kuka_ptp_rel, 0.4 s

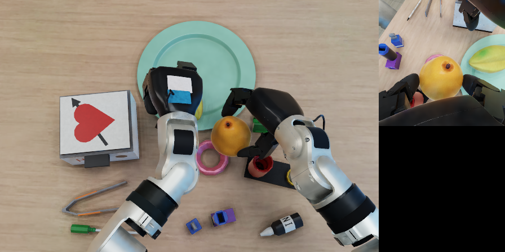R joints -43 -33 32 3 -18 30 17, 309 -60 96, -22 56 -80, 95 31 -4, 62, tips -11 43 136, -13 116 130, -46 39 61. L joints -52 0 -29 35 96 38 -19, 374 49 88, 17 25 -95, 96 -26 10, 67, tips 8 46 126, 8 124 133, 44 45 57. Camera 145 10 728, 27 1 -96, -1 -100 -2

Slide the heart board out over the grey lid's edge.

R: PTP_REL {A1 -1.44, A2 1.29, A3 4.03, A4 -1.27, A5 -1.98, A6 -0.36, A7 1.64}
R: GRIP(41.8)
L: PTP_REL {A1 -4.75, A2 5.22, A3 -14.97, A4 0.82, A5 7.02, A6 15.67, A7 -26.88}
L: GRIP(58.5)
